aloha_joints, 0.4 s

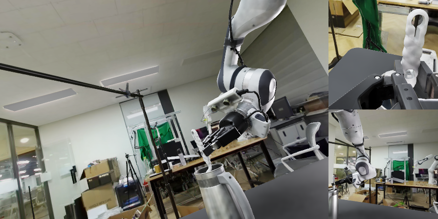R joints -5 38 14 -105 61 99 38, 514 299 275, -38 88 -30, 92 39 0, 21. Camera 17 381 323, 98 -2 21, 4 -95 -32
[-0.096, 0.668, 0.243, -1.835, 1.067, 1.731, 0.660, 0.25]

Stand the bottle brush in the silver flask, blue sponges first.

[-0.100, 0.663, 0.244, -1.845, 1.073, 1.734, 0.657, 0.55]
